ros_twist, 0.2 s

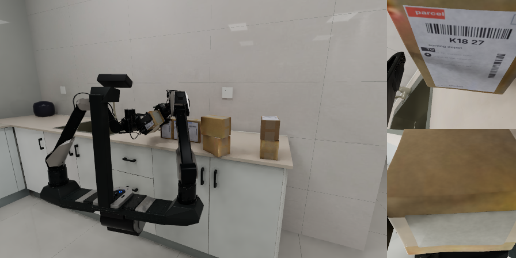R 431 -33 158, 31 75 -58, -27 -52 -81, 97. L 391 27 135, 99 -12 -4, -10 -52 -85, 105. Camera -737 -523 371, 95 20 -22, 21 -98 0

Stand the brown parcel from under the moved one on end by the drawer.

right_twist: {linear: {x: 0.000, y: 0.000, z: 0.000}, angular: {x: 0.00, y: 0.00, z: 0.00}}
right_gripper: {position: 0.062}
left_twist: {linear: {x: 0.020, y: -0.002, z: 0.005}, angular: {x: 0.03, y: 0.19, z: -0.15}}
left_gripper: {position: 0.106}
